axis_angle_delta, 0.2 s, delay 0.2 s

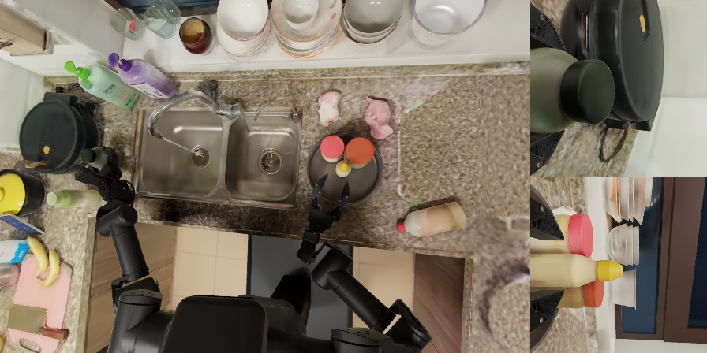R 365 -182 101, 95 -31 1, -31 -95 0, 58. L 413 739 79, 62 71 -34, 76 -65 0, 83. Camera 319 -170 1019, 5 24 -97, 7 -97 -23

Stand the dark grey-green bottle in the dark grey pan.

right position: 0.0 -0.2 0.1; rotation: -0.43 -0.33 -0.84 0.3; gripper: 5.9
left position: 0.0 -0.2 -0.2; rotation: 0.16 -0.07 -0.98 0.4; gripper: 4.1
